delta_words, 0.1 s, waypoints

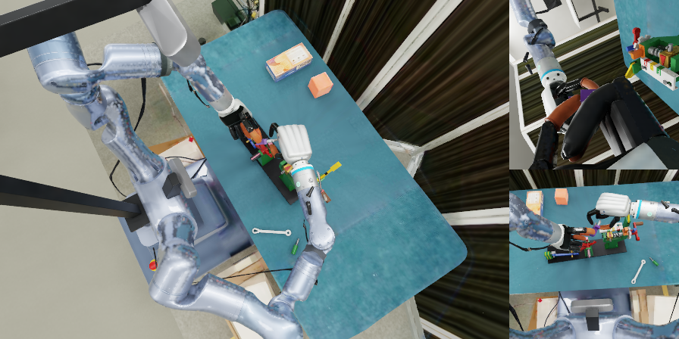R 50 710 260, -79 58 20, -6 -40 91, 21, tips -35 95 112, -58 114 139, -43 77 79, -57 76 66, -73 78 56. L 14 703 258, 79 16 -59, 12 91 40, 30, tips 14 93 121, 35 125 142, 30 83 80, 44 81 69, 59 84 56. Camera 1051, 0 97 24, 100 0 0

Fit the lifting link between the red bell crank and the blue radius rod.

R left 1 down 2 tipaway 0 open 6t500500499i500499500 L right 0 tipaway 0 close 30t500500500i500500500
